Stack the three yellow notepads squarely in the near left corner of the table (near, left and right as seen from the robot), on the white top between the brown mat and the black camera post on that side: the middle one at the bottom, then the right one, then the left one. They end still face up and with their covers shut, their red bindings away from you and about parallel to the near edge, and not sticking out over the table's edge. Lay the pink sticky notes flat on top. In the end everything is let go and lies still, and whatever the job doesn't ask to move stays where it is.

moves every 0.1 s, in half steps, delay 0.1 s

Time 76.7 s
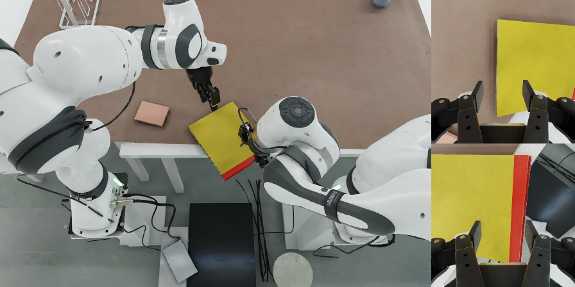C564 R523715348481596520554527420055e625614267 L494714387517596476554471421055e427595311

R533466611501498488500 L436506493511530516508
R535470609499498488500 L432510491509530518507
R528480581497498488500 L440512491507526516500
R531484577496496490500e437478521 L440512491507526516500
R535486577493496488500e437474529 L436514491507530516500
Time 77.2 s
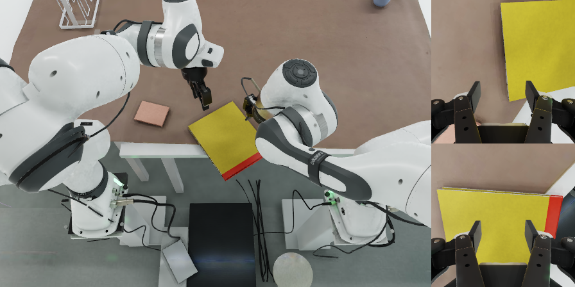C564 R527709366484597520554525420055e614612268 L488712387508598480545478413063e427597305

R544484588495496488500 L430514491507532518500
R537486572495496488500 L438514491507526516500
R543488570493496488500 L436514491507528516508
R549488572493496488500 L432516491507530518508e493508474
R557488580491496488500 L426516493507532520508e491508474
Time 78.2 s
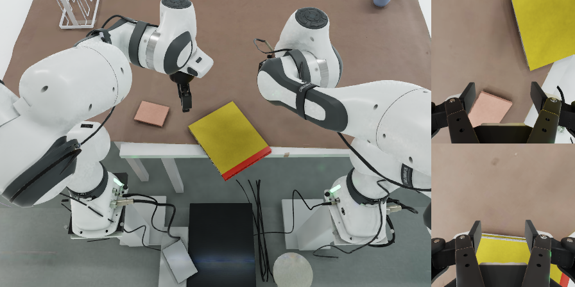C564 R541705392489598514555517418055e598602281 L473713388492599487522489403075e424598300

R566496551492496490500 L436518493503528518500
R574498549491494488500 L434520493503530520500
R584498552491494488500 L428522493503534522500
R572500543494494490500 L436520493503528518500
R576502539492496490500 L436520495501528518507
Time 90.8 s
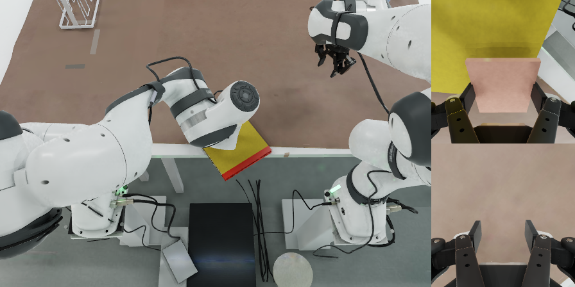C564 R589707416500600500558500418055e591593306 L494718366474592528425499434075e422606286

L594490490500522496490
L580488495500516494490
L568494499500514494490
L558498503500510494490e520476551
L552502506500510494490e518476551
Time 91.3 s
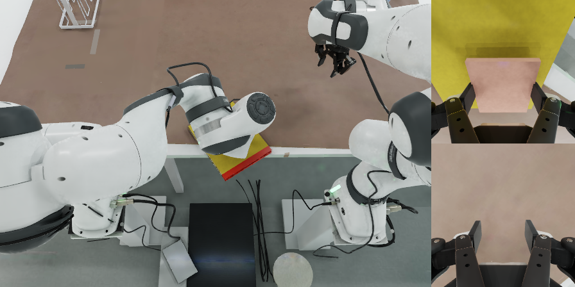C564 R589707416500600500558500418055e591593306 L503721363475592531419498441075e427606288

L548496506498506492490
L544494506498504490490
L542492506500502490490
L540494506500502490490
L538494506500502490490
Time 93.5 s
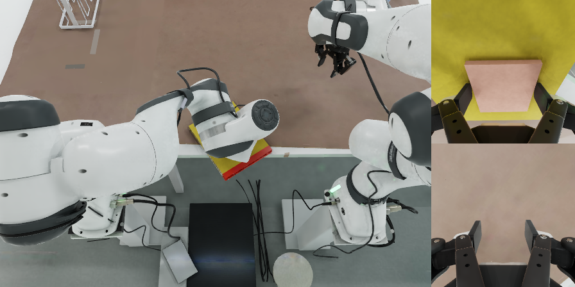C564 R589708416500600500558500418055e591593306 L505726363475591532417497444083e431606291

L498454498500498500506
L502424498
L512396499500500496493
L520368501500502494480
L524352503500502492480
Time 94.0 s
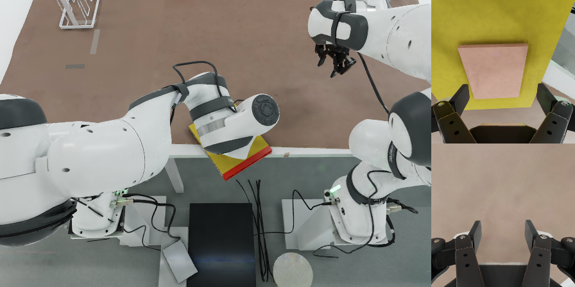C564 R589708416500600500558500418055e591593306 L502719363472591531418494443085e427605290

L524362505502502494479
L520378509504502494491
L517416513506502496492e473482517
L513444519508502498500e483486515
L509464520508502498500
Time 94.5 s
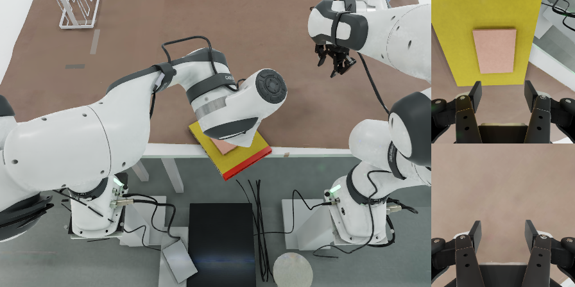C564 R589708416500600500558500418055e591593306 L504701361474592529417494444060e419602291

L509472520506500498500
L509472520506500496500
L511472520506500496500
L511476516
L510486508
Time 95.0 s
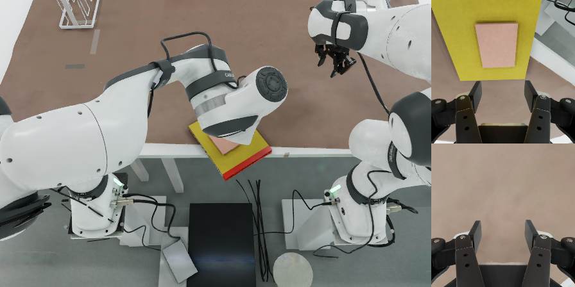C564 R589708416500600500558500418055e591593306 L504698363474591531417495445060e418601291

L506496502
L504502498
L504506496
L504506498
L504504498
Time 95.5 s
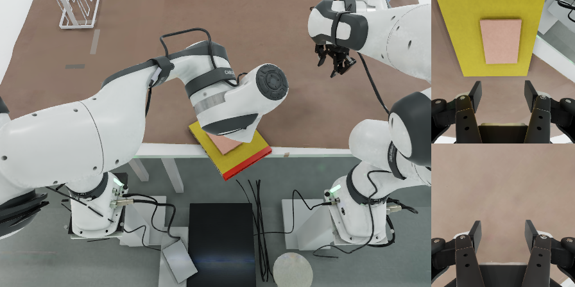C564 R589708416500600500558500418055e591593306 L505696363475591533417497444060e417601291

L504504500
hold
hold
hold
L496500498500502502500e500500500
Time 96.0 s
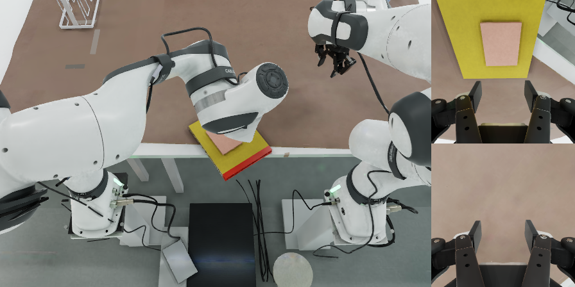C564 R589708416500600500558500418055e591593306 L505697363475592531417497444060e417600293

L486502491500508508500e494496506
L471508477497516518500e489488517
L450516464495526530500e481480531
L432522453492536542500e478474545
L416526450490548552500e477468561
L406526450491558560500e479466573
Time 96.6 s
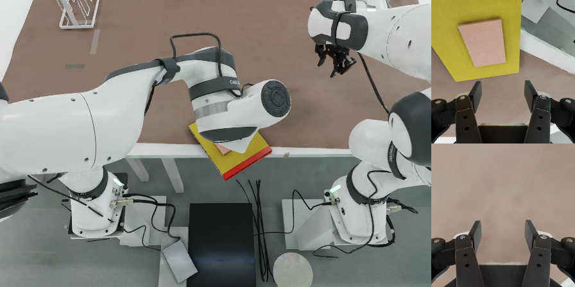C564 R589708416500600500558500418055e591593306 L499698359466587537412485455060e415598297

L400524456491564568500e484466585
L400520466493570574500e496468594
L407516478497576578500e510472600
L421510487504580582500e524480601
L440504495510584584500e540488598
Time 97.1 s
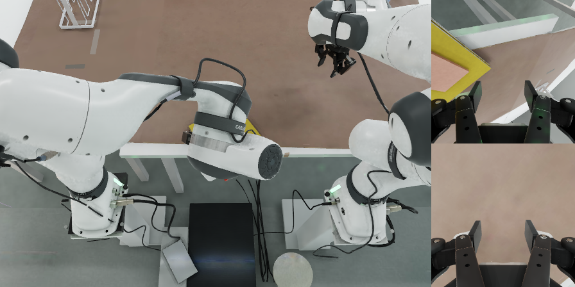C564 R589708416500600500558500418055e591593306 L483700352452567557416446492060e413592312

L462500498516586583500e556496590
L486496497521588579500e569506579
L510494492527588575500e579514567
L529492479533586571500e586522550
L543494466537584562500e590528534
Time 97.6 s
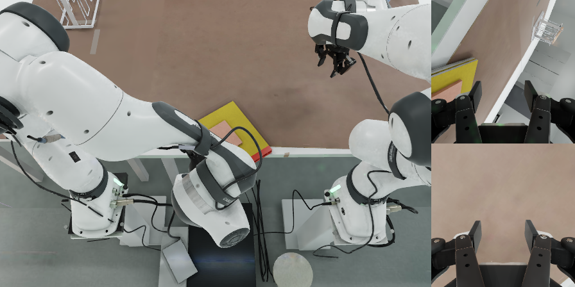C564 R589708416500600500558500418055e591593306 L481699351472535590454413519060e424592326

L552496452538580556500e589534518
L554498444538574548500e582536506
L549498438536564540500e574536497
L543496438533556533500e562532489
L534496444531546527500e549528486
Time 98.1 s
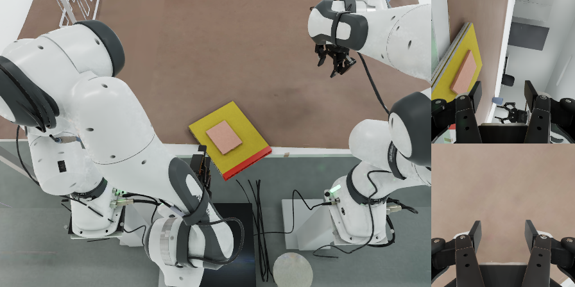C564 R589708416500600500558500418055e591593306 L493699339518511598488402513060e440598330

L522494457527534521500e535522486
L511490476521522517500e522514489
L504486494517510513500e508504494
L498482508513502511500
L497480514512498509500
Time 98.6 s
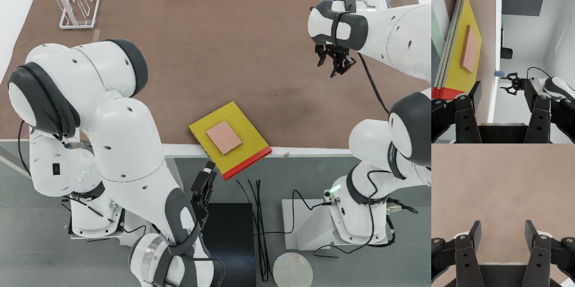C564 R589708416500600500558500418055e591593306 L497701330538504593496400505060e447603328

L497480516510498510500
L495480516510496508500
L495480516510496508500
L495482514508498508500
L496488510506498506500
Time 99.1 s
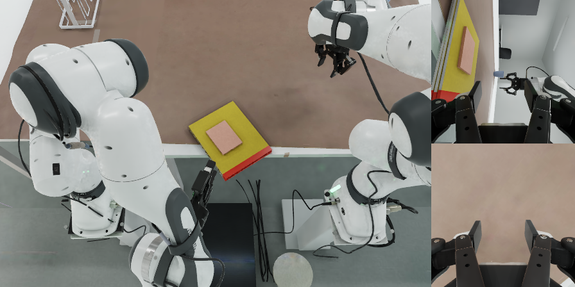C564 R589708416500600500558500418055e591593306 L497700331537502593499400503060e447603328

L496490508
L496492506
L498492504
L498494502
L498496502
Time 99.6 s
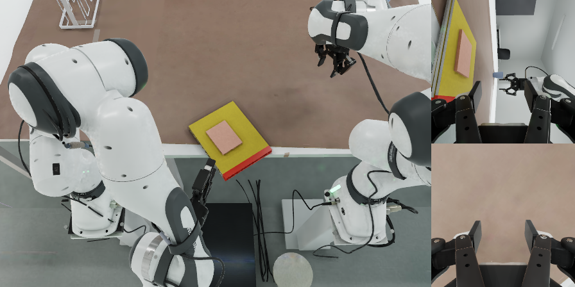C564 R589708416500600500558500418055e591593306 L497699332537500593501400500060e447602328

hold
hold
L496504500
L498506500
L498506498
L498504498
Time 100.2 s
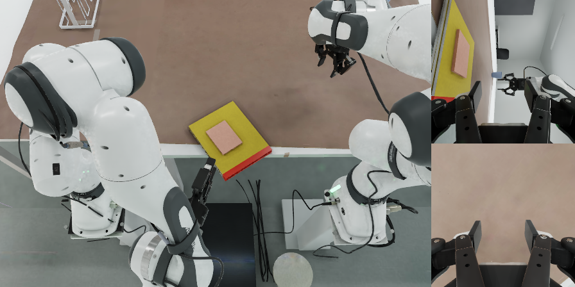C564 R589708416500600500558500418055e591593306 L497698332537500593500400500060e446602327

L498502498
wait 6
L500514500
L500530500
L500558500
L500588498
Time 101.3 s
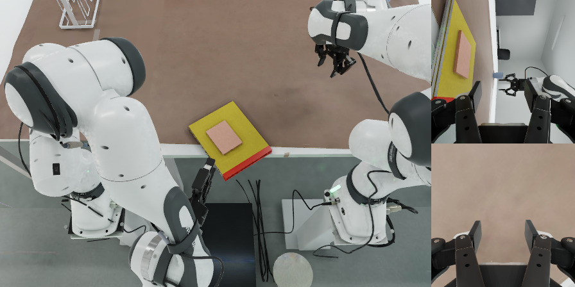C564 R589708416500600500558500418055e591593306 L497699332537500593501400500060e447603327

L502612494
L506624490
L510598490
L510592490504504496500
L512590489504504496500
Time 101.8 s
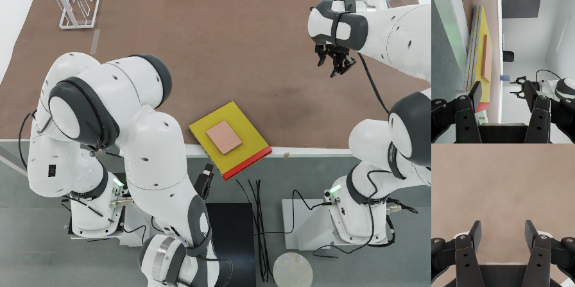C564 R589708416500600500558500418055e591593306 L495714333535503594503400502060e458612327

L516578493504506494500
L516566497506506494500
L516546503506506494500
L516530507506506494500
L521520515506506494500
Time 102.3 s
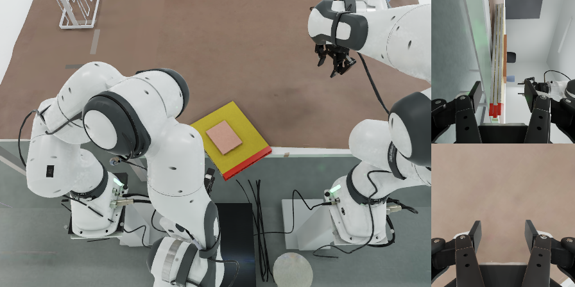C564 R589708416500600500558500418055e591593306 L496724335534503594503400503060e466620327

L523514523506506494500
L525514533504506494500
L526514541504506496500
L522514537502506496500
L519514533502508498493
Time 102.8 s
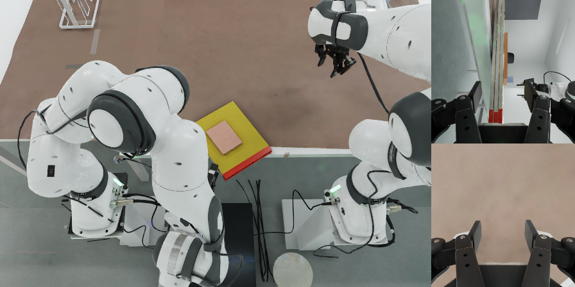C564 R589708416500600500558500418055e591593306 L499724339533502594501400501060e467621329

L517514527502510498493
L517512523502510500493
L515510519502510500500
L515508515502510500494
L515506515502510500494
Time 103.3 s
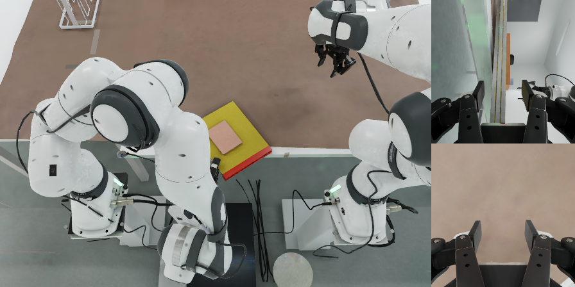C564 R589708416500600500558500418055e591593306 L500725344532502595500400502053e467621332

L515506513502510500487
L515508513504510500492
L515508511504510502489
L512510507502510502500
L510510504502510502486
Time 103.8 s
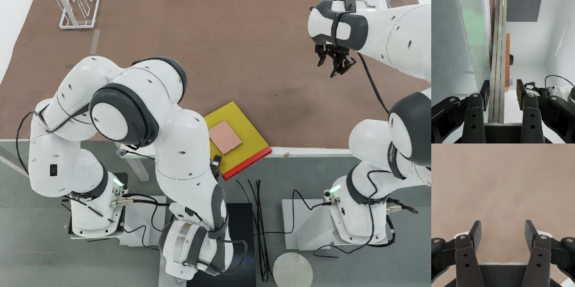C564 R589708416500600500558500418055e591593306 L501725346532501595500400501038e467620332

L510508502502510502490
L510508502502512502482
L510506500504510500492
L508504502504508500475
L506502502504506500482
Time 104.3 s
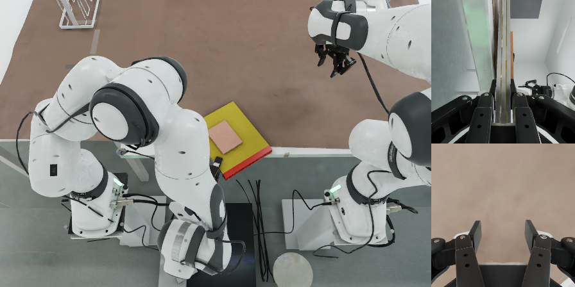C564 R589708416500600500558500418055e591593306 L501726346535502594500400502019e467620333

L504500498502504500482
L502500496502502500482
L502498494
L502498494
L502498494
L502498494
L502498496
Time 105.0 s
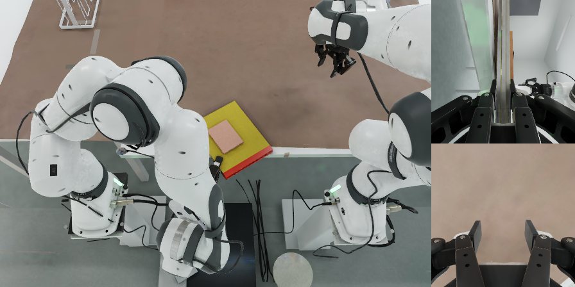C564 R589708416500600500558500418055e591593306 L502726346537501593501400501019e467621333

hold
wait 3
L500492502
L500486502
L500466502
L500448502
